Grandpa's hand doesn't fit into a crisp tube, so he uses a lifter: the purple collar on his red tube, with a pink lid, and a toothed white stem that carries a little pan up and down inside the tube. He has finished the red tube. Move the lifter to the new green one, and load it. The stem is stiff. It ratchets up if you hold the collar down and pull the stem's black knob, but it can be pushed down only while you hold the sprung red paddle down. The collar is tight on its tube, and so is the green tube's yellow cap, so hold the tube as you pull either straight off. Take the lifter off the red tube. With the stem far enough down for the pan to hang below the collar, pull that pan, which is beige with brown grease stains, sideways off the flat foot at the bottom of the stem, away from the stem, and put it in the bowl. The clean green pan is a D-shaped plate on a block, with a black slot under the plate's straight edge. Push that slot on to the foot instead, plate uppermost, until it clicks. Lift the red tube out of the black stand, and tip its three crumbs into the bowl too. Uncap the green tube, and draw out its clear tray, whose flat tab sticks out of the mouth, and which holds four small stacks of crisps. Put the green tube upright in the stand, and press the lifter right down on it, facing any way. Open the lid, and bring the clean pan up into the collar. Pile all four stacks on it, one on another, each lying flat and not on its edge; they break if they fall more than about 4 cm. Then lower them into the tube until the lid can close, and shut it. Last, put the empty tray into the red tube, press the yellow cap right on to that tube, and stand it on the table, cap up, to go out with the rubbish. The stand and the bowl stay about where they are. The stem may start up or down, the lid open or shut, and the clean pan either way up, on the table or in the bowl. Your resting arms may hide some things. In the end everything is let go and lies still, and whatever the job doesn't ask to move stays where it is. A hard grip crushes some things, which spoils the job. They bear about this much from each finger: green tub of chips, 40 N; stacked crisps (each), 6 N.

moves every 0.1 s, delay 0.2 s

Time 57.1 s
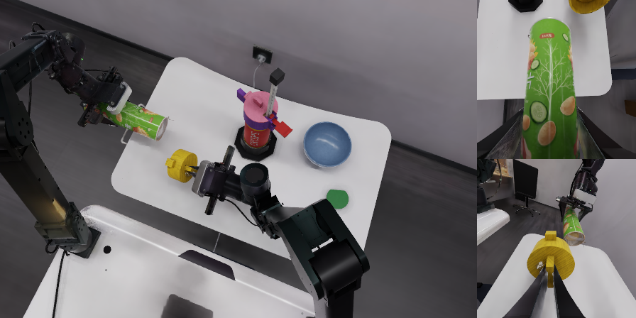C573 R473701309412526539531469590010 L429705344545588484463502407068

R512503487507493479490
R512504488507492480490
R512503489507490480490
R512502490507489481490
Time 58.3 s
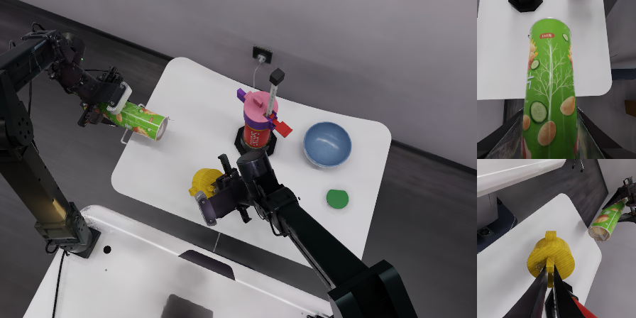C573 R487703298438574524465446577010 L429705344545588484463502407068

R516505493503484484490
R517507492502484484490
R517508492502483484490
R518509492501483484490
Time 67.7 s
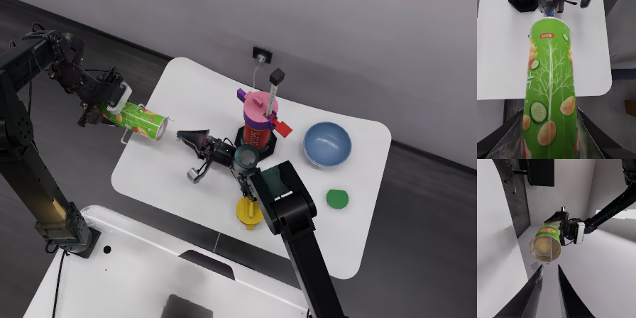C573 R462701331408487536512401495023 L429705343545588484463502407068

hold
R493500502
R485500505500500499500
R483500506
R486498507
R490498508
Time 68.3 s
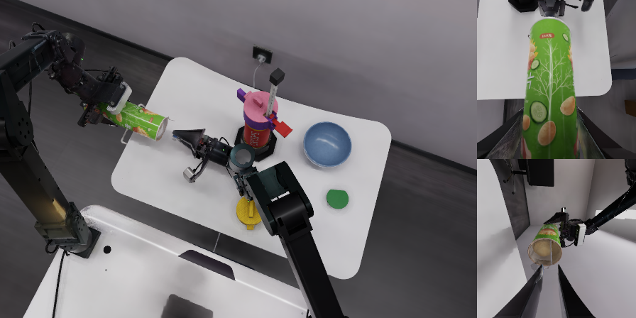C573 R459701332408487536512401495023 L429705343545588484463502407068

R490499508
R489498507
R489498506
R494498504
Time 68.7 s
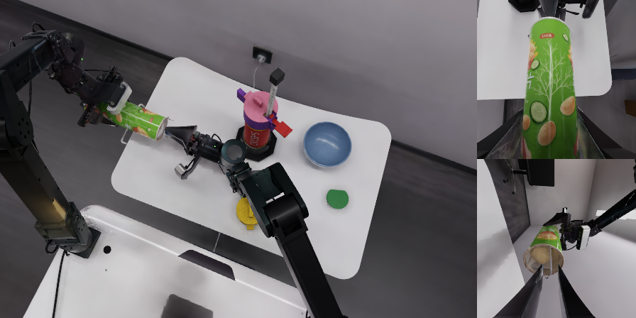C573 R454700334408487536512401495023 L429705343545588484463502407068

R498500503
R501498503500501499477
R501496502501501499477
R501496502501501500490
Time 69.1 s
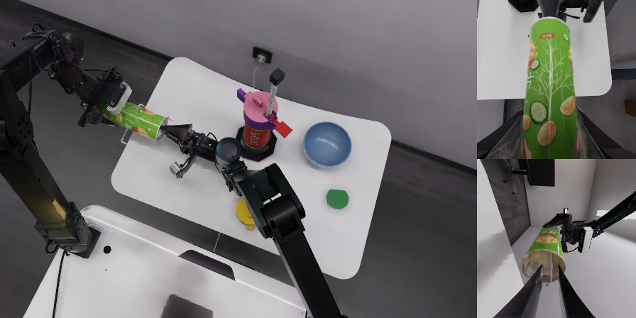C573 R451700335408488536511401495016 L429705343545588484463502407068

R501495502
R501495502
R501495502
R501495502
R501495502
R502496501 L500500500
R504496501 L498500500
R507497500500500499499 L495500502499500499490
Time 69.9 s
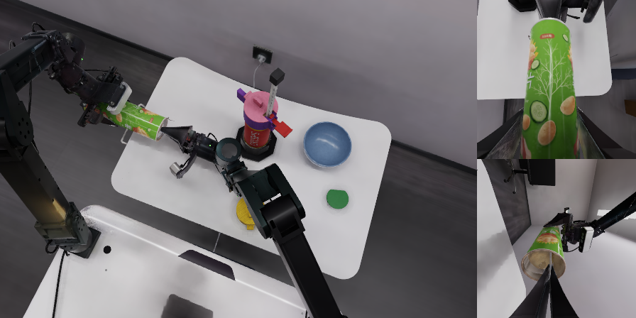C573 R451701335408488537511401495002 L429705343544588484463502407068

R510498499 L493500503
R514499496500500498499 L490501504499500498490
R516499495 L489502503
R518499494500500498499 L486501504499500498490
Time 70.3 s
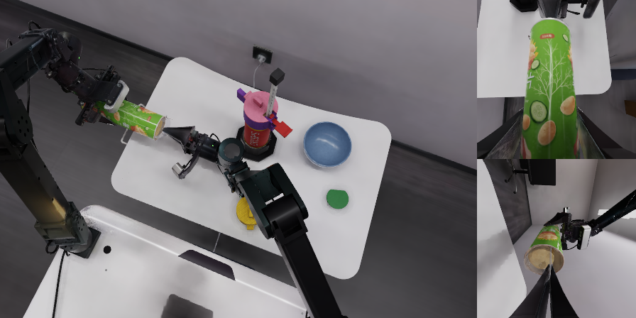C573 R454700334408489537510401496002 L427704344546587483463502407068

R520498493500499497499 L486501505498500497490
R522498493500499497499 L484501505498500497490
R522497492500499497499 L484501505498501497490
R522496491500499497499 L484501504498501497490
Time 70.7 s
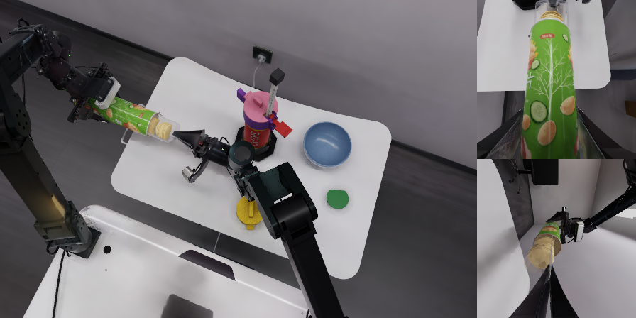C573 R461700332408493538507400498002 L422705347548586483464501407068

R522495491500499497499 L484501504498501497490
R521495491500499498499 L485501504498501497490
R518494492500499498499 L487501503498501497490
R512495494 L492501501498500498490
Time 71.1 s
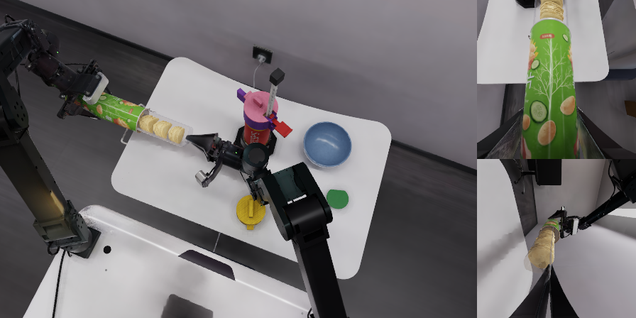C573 R469700329408497538503400500002 L415705349551584481463501407068

R510495496 L494500500498500498490
R509495495500498499499 L494501501
R509494496 L493501501
R506496497 L495501500499500498490
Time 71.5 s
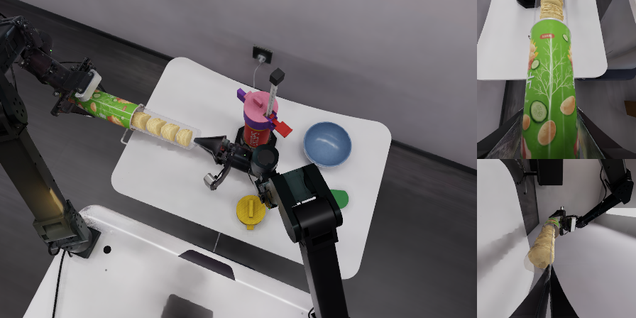C573 R474699327408499538501400501002 L412704350552583480463501407068

R505496496501499499499 L496502500
R506495496 L496502500
R507495496 L495501501
R506496497 L496501500499501499490
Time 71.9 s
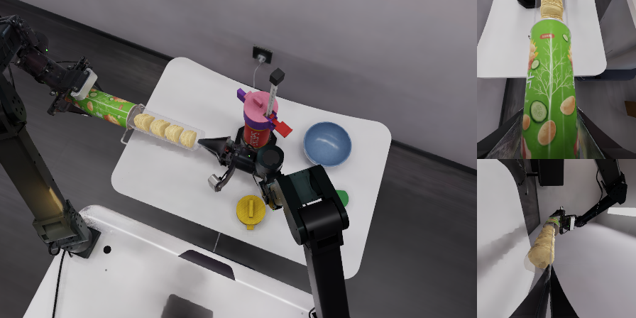C573 R477698325408501538500400502002 L410704351553582480464501407068

R504495497501498499499 L496502500
R502495498 L498502499
R501496498 L499502499
R500498498 L499501498
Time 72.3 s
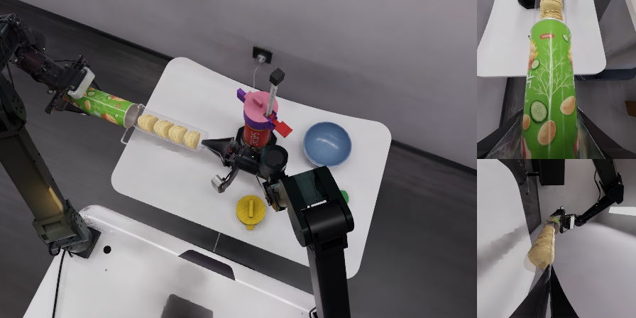C573 R479697325408502539499400503002 L409704352554582479463501407068

R500498498 L499502499
R500497499 L499502499
R500497499 L499502499
R500497499 L499502499
R500497499 L499502498
R500497499
R500497499
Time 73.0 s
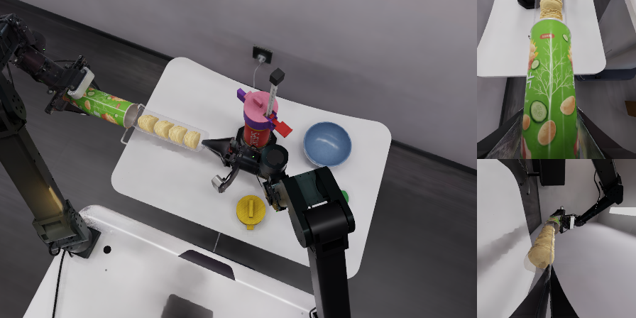C573 R479697325408502538499400503002 L408704352554581479463501407068

R500498500
hold
hold
hold
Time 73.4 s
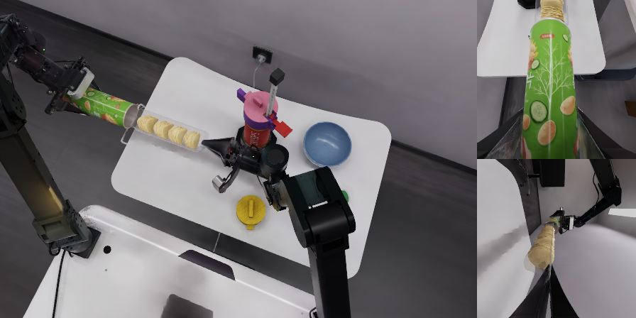C573 R479697324407502537499400502002 L408705351554581479463501407068

hold
R499508500 L494487502
R499517500500500499499 L489475504
R498523500498500496499 L491480502
R497523500497500494499 L497493498
R495521501497500493499
R494521501496500492499
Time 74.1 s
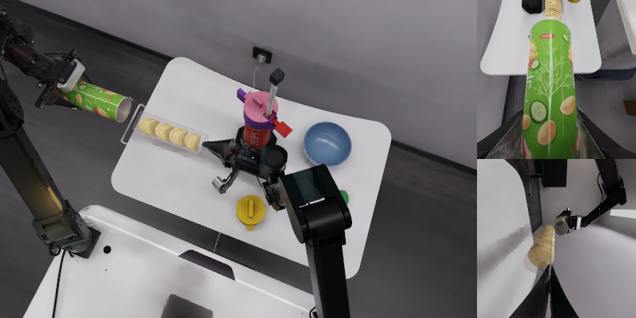C573 R478701325407504537497400502002 L406698353555581480463501407068

R494520501495501491499
R495520501495501490499
R496511501497500493499
R498504500498500497499
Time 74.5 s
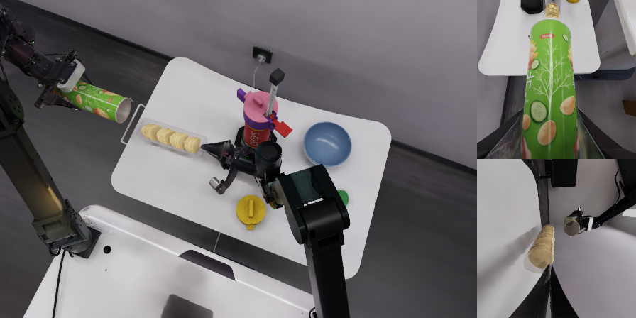C573 R476708325408515537487401506002 L406698352554581479463501407068

R499502500499500499515
R498501500500500500515
R498501500499500500527
R498502499499500500518
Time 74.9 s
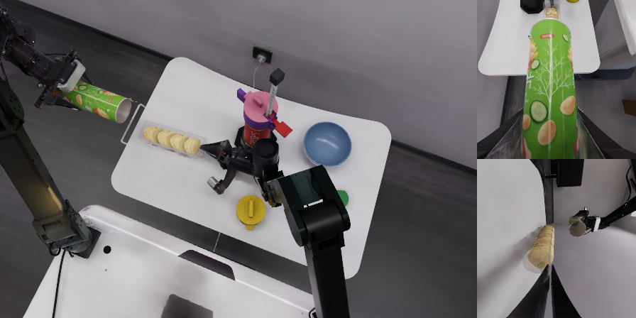C573 R476710326409519537483402508010 L406698352554581479463500407068

R498503499499500499525 L494494488500499498490
R498503499499500499517 L487487476501498497490
R498503499498500499509 L482481470503496496490
R498503499 L489486481504498497490
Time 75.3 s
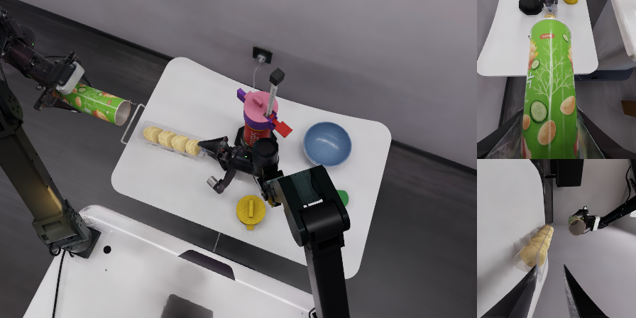C573 R476710326409518537483402507044 L404698349555580478463500407068

R498503499499500500517 L498490479502498496490
R498503499499500500516 L504491472502498495490
R498503499499500500508 L504488467502496495490
R499504499 L501492481503497497490
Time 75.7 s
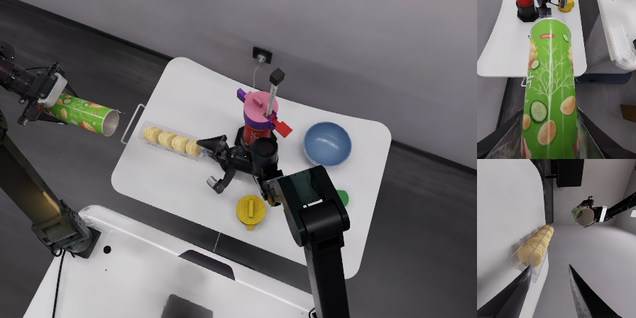C573 R475710326409518536483402507060 L401693339559578480466502406068

R499504498498500500517 L508496482503497498490
R498504498498500500517 L517499476502496497490
R498504498498500500509 L519498471502494497490
R498505498 L512499483502495498490
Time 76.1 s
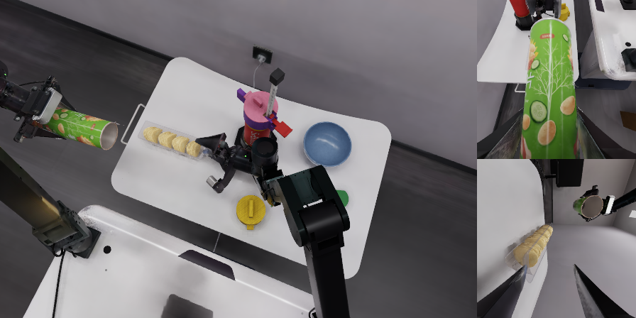C573 R475709326409518537483402506076 L403691328563576483469504405068

R499505499 L515502486502495499490
R499505499 L522505482502494499490
R499505498 L527504478501493499490
R499506498 L518503488501495499490
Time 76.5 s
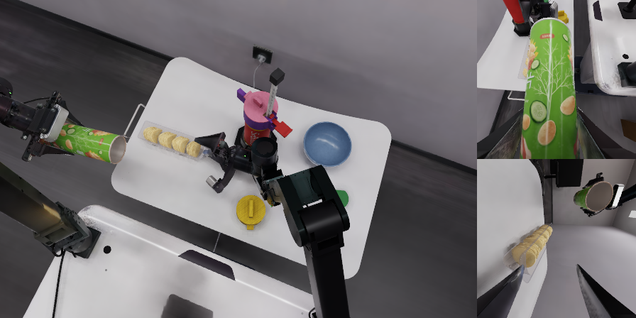C573 R475709326409518536483402506081 L409691319565575486474505404068

R503505496 L519505491501494499490
R508504494 L526508488501493499490
R511503494 L531509485501493499490
R508500496 L521506493501494499490
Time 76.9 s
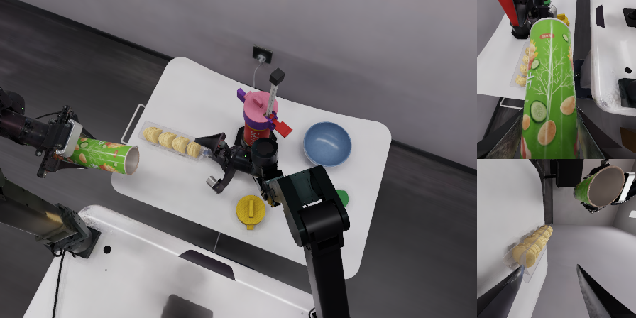C573 R476710326409518536483402507081 L418693311565575489479505402068

R507500495 L521507495501493499490
R509501493 L528510492500492499490
R511500493 L534511490500492499490
R507501495 L523507497500493499490
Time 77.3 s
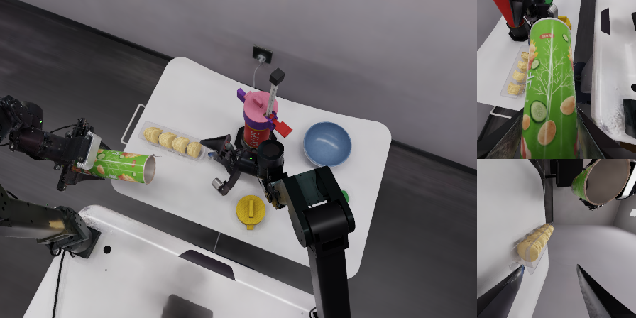C573 R479709325409518537483402507081 L427697305565575493484504401068

R502501497 L523508500500492499490
R500502497 L530511498500492499490
R500503497 L535512497500491499490
R500503497 L524507502501492498490
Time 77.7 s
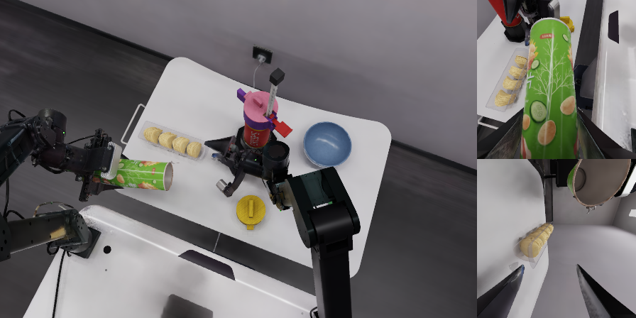C573 R482708324409518537483402507081 L437701301564577495490503401068

R500503498 L524508505500492499490
R500503498 L531512504500492500490
R500503498 L535515503500491500490
R500503498 L524509507501491500490
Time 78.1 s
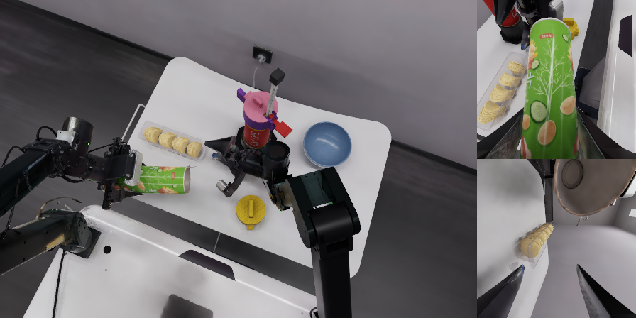C573 R482708324409518537483402507081 L448706298564577498496501400068

R500503498 L524509511501491500490
R500503498 L530514510501491500490
R500503498 L534515510501490500490
R500502499 L526508512502491499490
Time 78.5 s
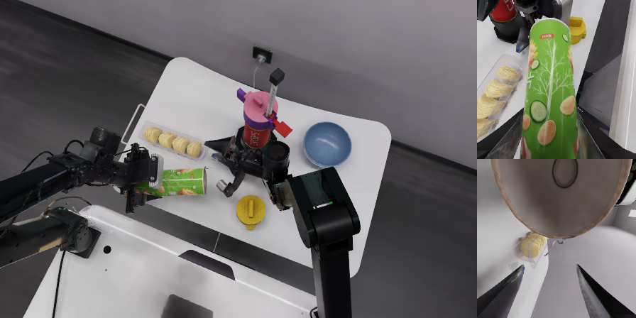C573 R482708323409518537483402507081 L458712298561579501503499400068

R500502499 L519509512503493498490
R500502499 L515512509502495498490
L514512507502496498490
L513507508503497497490
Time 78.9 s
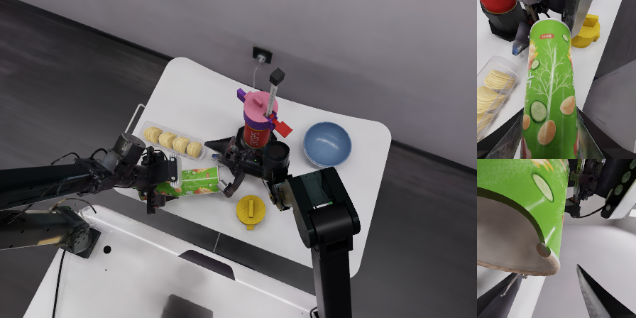C573 R482709323409518536483402507081 L465718299558581504511498401068

L509505507503498497490
L506504507503499497490
L504504505503499497490
L504504505503499497490
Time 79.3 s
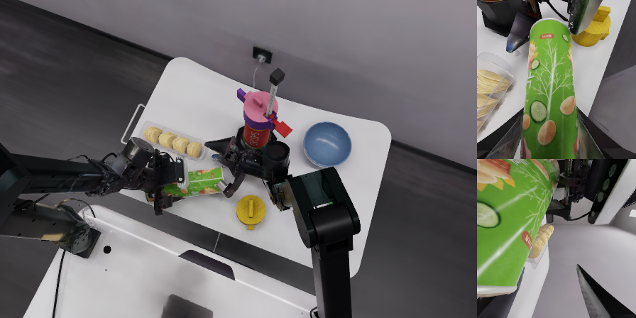C573 R482709323409518536483402508081 L468723299558581506513498401068

L505504506503499497490
L505504506503499497490
L502503505
L499503504
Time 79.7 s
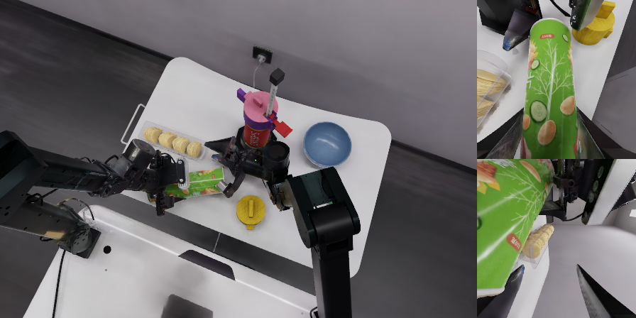C573 R482709323409518536483402508081 L469725300560580506513498401068

L497503503
L497503503501499502521
L497503502501499502521
L498502502501499501517
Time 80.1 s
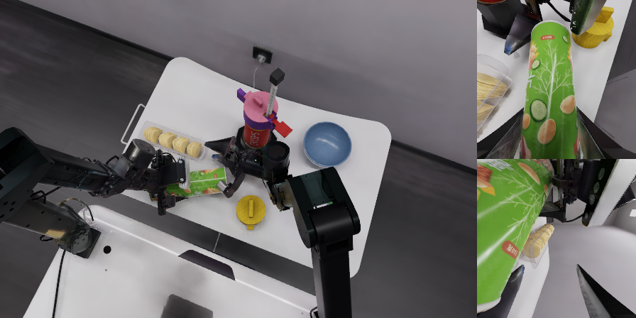C573 R482709323409519536483402508081 L469725300561579507513498401069

L499501502
L499501502
L499501502
L499501502
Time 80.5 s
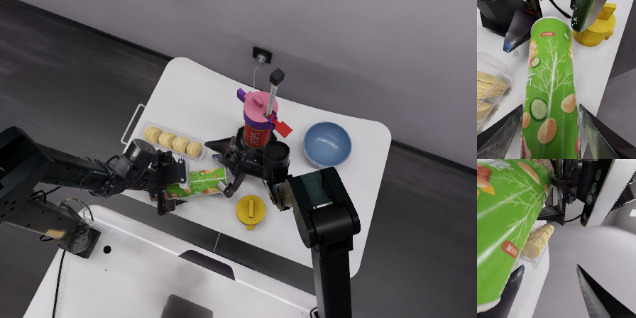C573 R482709323409519536483402508081 L469725300560580506513498401088

L499501502
L499501502
L499501502
L499501501
hold
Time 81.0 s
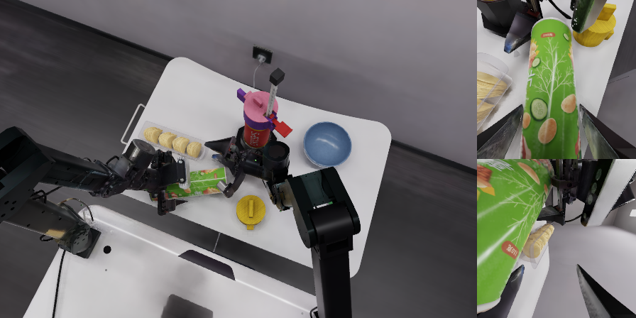C573 R482709323409519536483402508081 L469725300561579507513499401088

hold
L499501501
L499501501
L498501502
L498501502
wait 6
L492492500
L486484499
L486481498
L493488497
L495490497
L495488498
